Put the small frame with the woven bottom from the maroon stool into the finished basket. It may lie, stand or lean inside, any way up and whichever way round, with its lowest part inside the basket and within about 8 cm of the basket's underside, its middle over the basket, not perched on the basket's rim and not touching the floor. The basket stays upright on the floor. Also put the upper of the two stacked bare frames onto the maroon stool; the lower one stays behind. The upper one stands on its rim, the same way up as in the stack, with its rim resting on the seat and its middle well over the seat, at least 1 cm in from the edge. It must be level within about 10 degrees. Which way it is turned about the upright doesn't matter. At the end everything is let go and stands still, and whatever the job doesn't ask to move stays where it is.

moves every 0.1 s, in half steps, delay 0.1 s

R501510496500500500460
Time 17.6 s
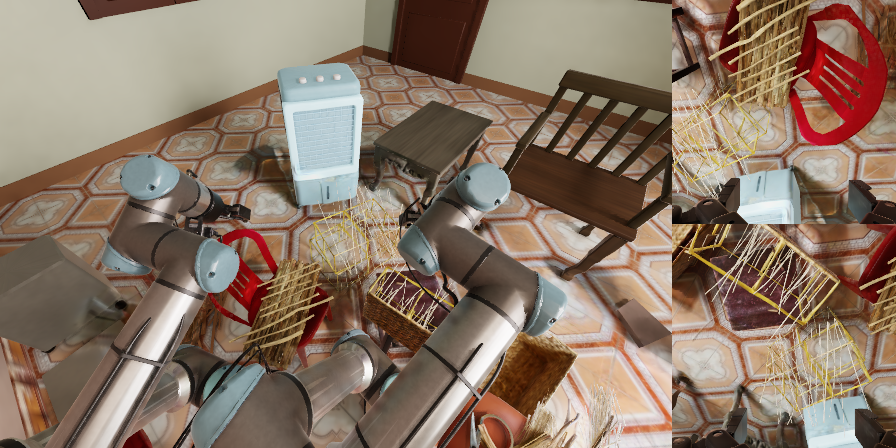C550 R559638367502588548400499505087 L427638375505587549400502506088

R502522491500500500460
R506554479496506501460
R509580468492510502490
R513620452481522506469
R518648440472534510484
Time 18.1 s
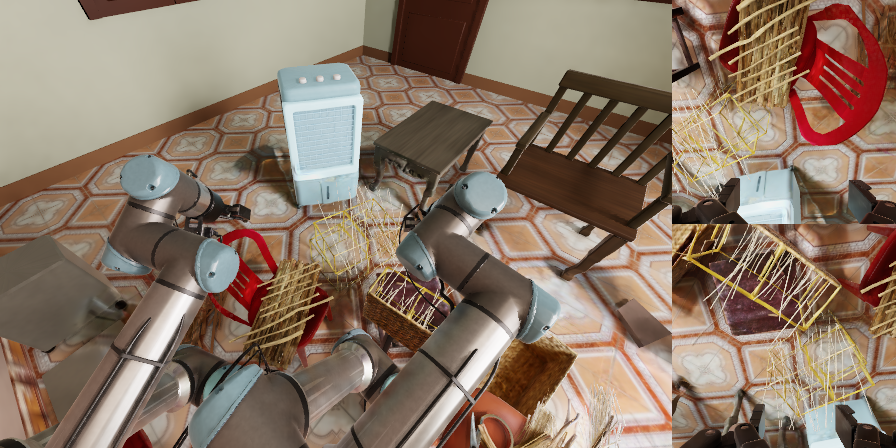C550 R559643365502588547400499507054 L427638375505587549400502506088

R519670432460546514500
R520684427453556516500
R518690428449562517500
R519696430445566518500
R516698435446562516500
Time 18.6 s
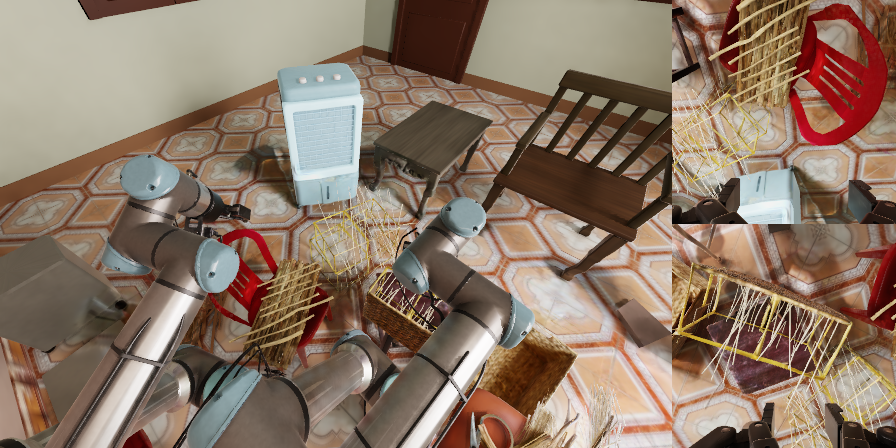C550 R562668355504596527405495531045 L427638375505587549400502506088

R515700439450558515500
R511686451462544511500
R508672462471534509500
R503636474483520505500
R502604485490512503500
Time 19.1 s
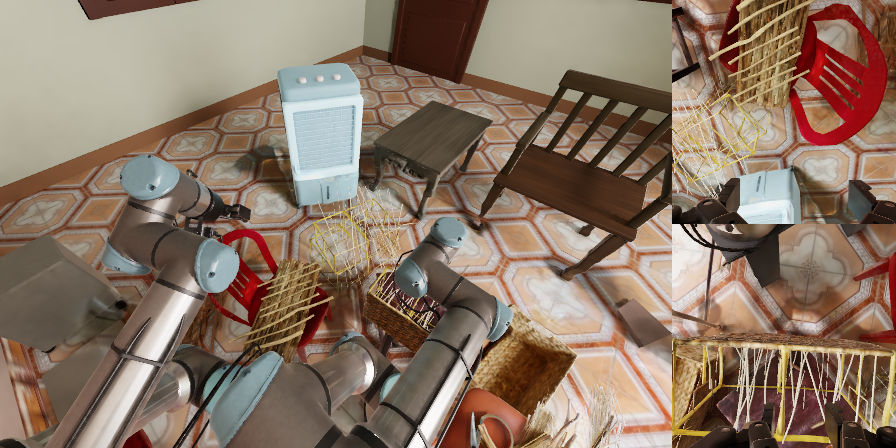C550 R564697347501600503418499557045 L427638375505587549400502506088

R500568492494506502500
R499540496
R499522498
R499510498
R500504500
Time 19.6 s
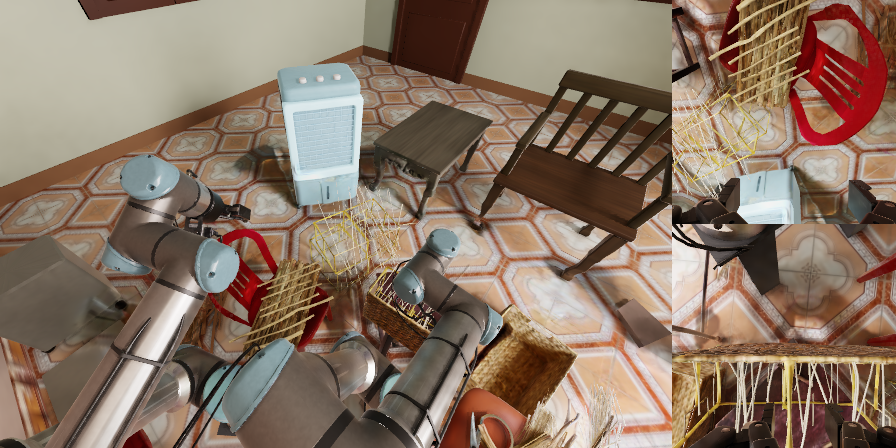C550 R565707346500600500420500560045 L427638375505587549400502506088

hold
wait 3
R502510499
R502522499
R504554499
R506584498
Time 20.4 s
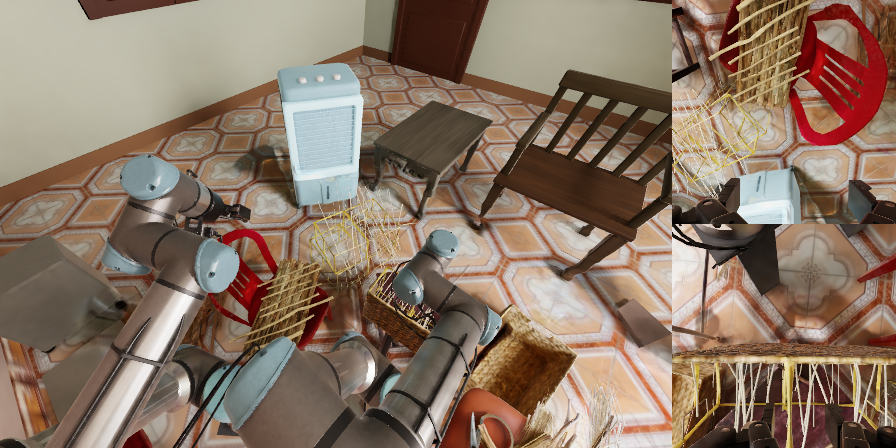C550 R565709346500600500420500560045 L427638375505587549400502506088

R506598498
R504602499
R501586498
R501570498
R501544498
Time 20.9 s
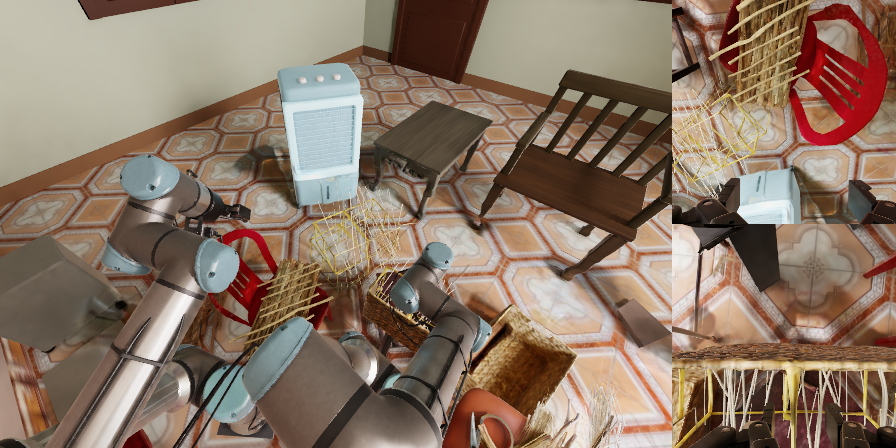C550 R565722346500600500420500560045 L427638375505587549400502506088

R501524498
R500510500500500500460
R500502500500500500460
R500498500500500500460
hold
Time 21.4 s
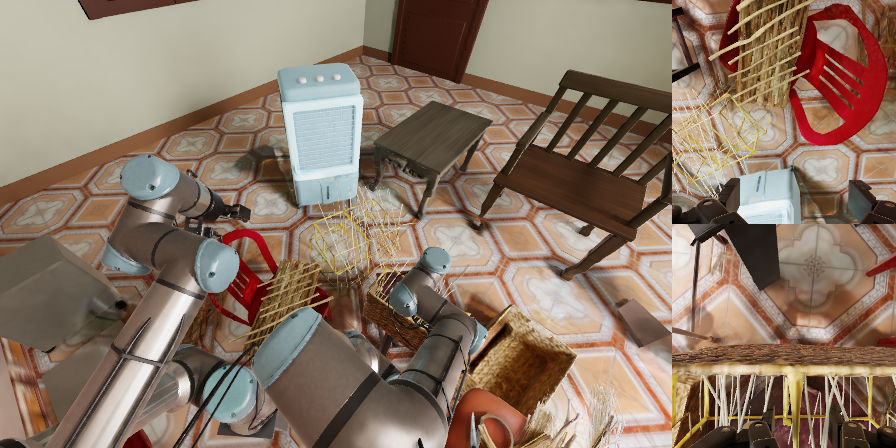C550 R565726346500600500420500560039 L427638375505587549400502506088

R500498500500500500466
R500498500500500500481
R500498500500500500493
R501498502500500500493
R501484502502500499493
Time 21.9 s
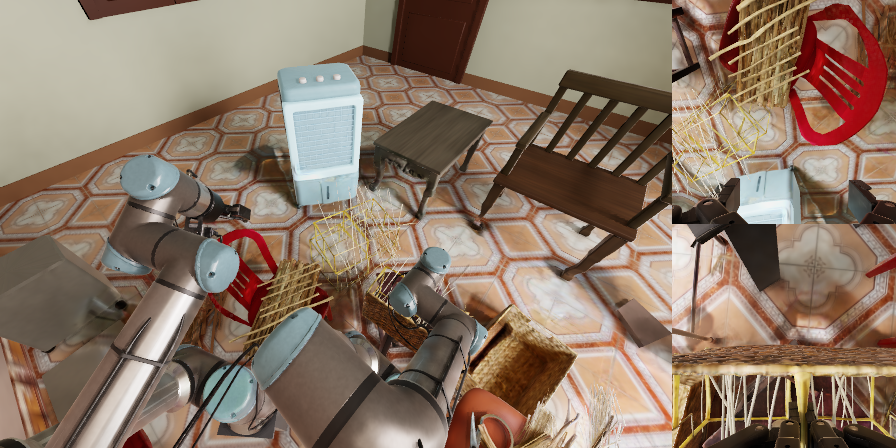C550 R565726345500600499420500560007 L427638375505587549400502506088

R502472501
R511442501
R518416499500502500493
R558406498500512500493
R595404497500520500493
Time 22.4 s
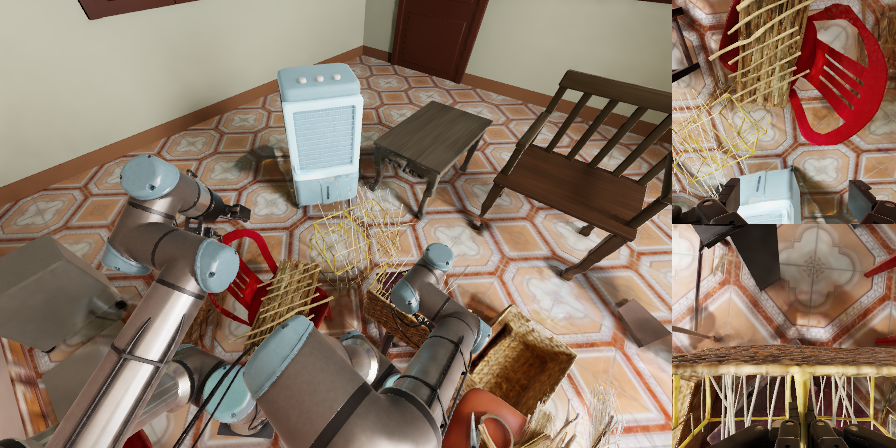C550 R566720346500600500420500560007 L427638375505587549400502506088

R640426494500542500493
R675448492500560500493
R691474491500580500493
R700492491500592500493
R695504490500602500493
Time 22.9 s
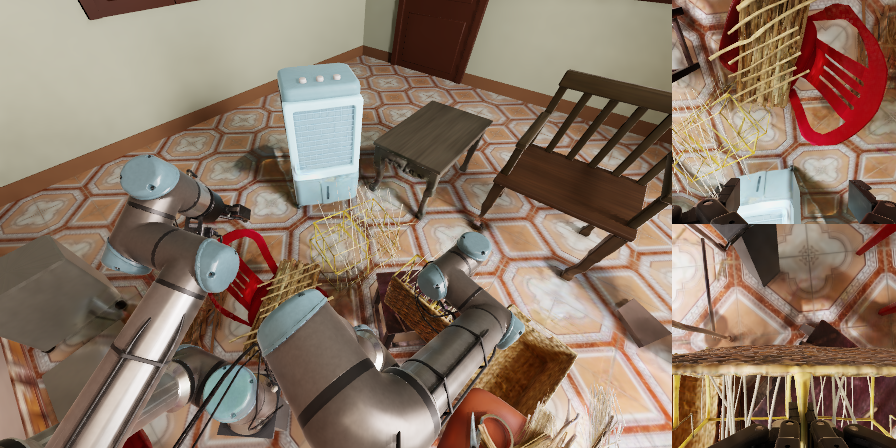C550 R587710345500600500436500577007 L427638375505587549400502506088

R689512490500606500493
R681516490500608500493
R675520492500610500493
R671522491500610500493
R669524492500610500493
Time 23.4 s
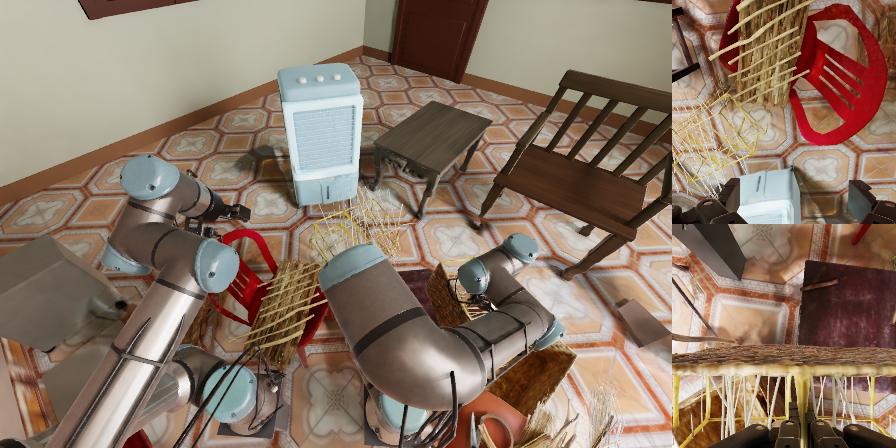C550 R615711344500600500486500599007 L427638375505587549400502506088

R671528493500610500493
R675530492500610500493
R685536491500610500493
R693540491500610500493
R702552490500600500493
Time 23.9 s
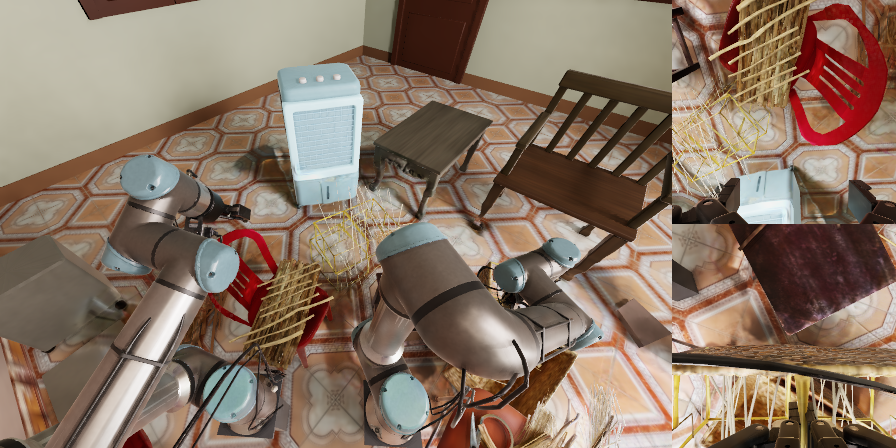C550 R641715343500600500543500590007 L427638375505587549400502506088

R706564491500590500493
R698590492500568500493
R687612491500548500493
R648632494500530500493
R613646494500516500493
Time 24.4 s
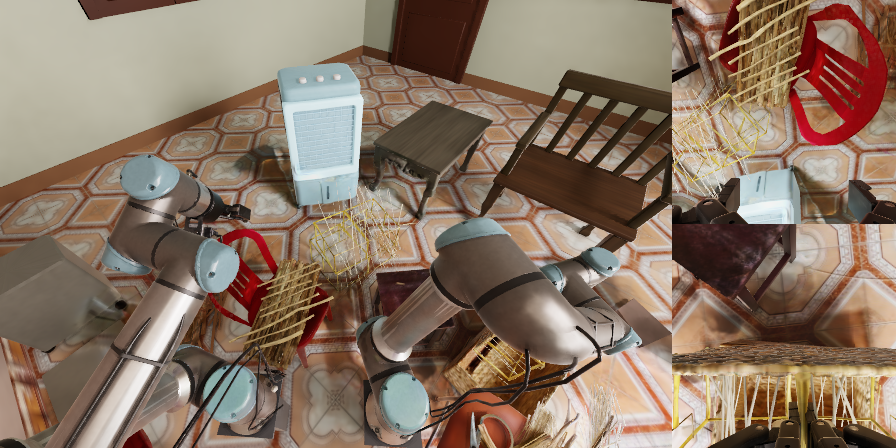C550 R670725343500600500576500565007 L427638375505587549400502506088

R574630495500508500493
R543608496
R522574498
R512546497
R506526498
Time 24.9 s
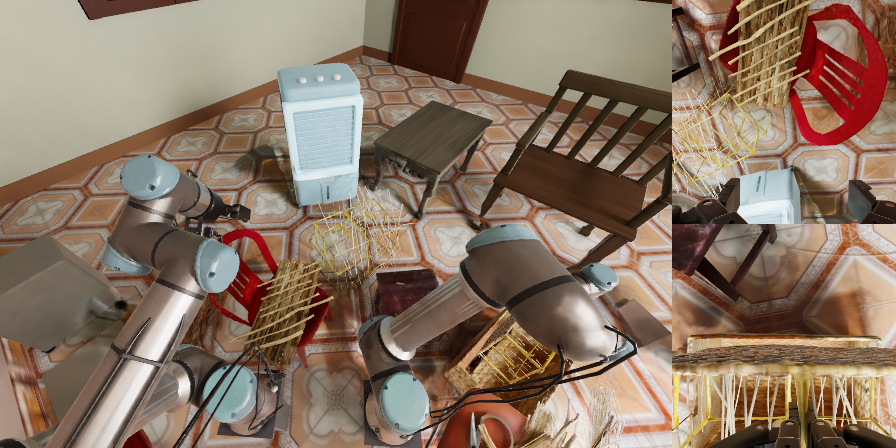C550 R682742342500600500579500561007 L427638375505587549400502506088

R503514497
R501508498
R501504498
hold
hold
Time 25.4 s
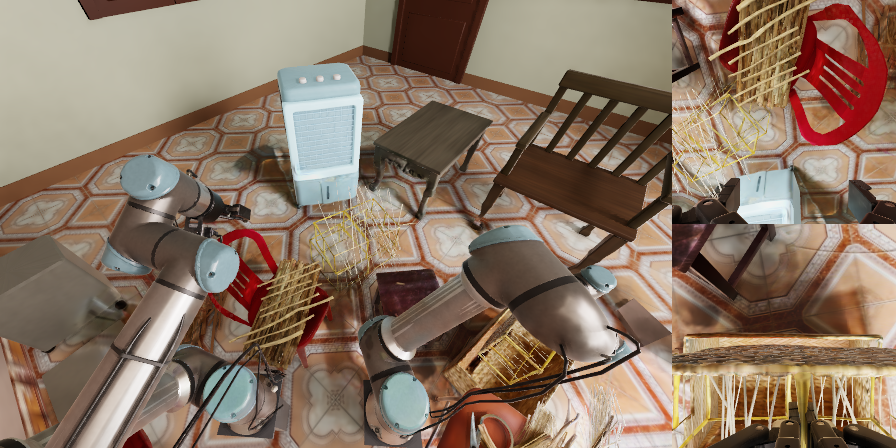C550 R682745342500600500579500561007 L427638375505587549400502506088

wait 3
R502512491
R504522484
R507556473
R506584463
R505624469
R504656478
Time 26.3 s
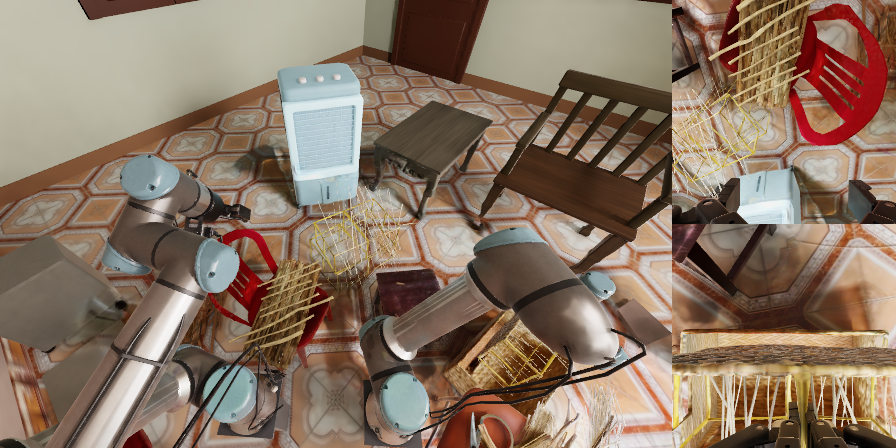C550 R683750339500600500579500561007 L427638375505587549400502506088

R500682487
R498700494
R497706497
R495710497
R498684499
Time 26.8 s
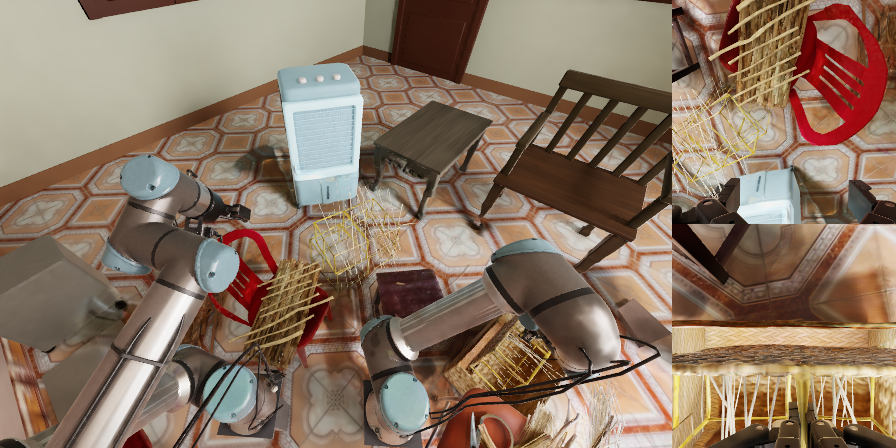C550 R684777337500600500579500561007 L427638375505587549400502506088

R500658500
R498620501
R500590500
R500558500
R500536500
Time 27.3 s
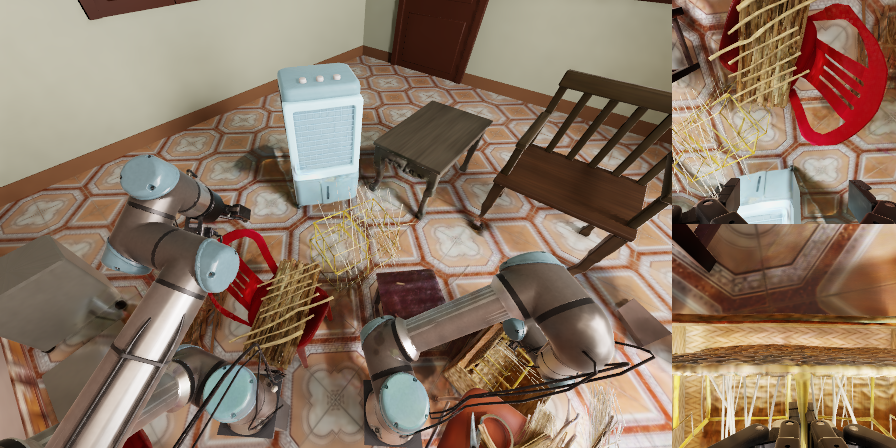C550 R683800337500600500579500561007 L427638375505587549400502506088

R500518500500500500539
R500510500500500500539
R500504500500500500539
R500502500500500500539
R500500500500500500530
